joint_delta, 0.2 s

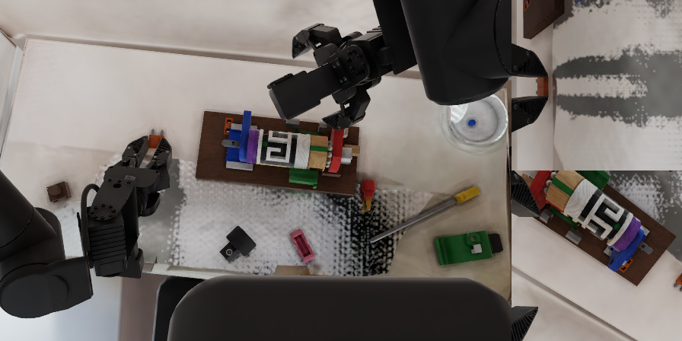R joints -116 -18 142 -109 -49 20 16, 435 -20 112, 14 26 -96, 82 52 26, 100. L joints 93 148 5 -122 -89 66 -63, 336 227 19, 70 -1 -71, 1 100 0, 25. Camera 135 36 855, 21 2 -98, 9 -100 0

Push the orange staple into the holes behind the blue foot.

R500500500500500500500499 L423488459414452496453475
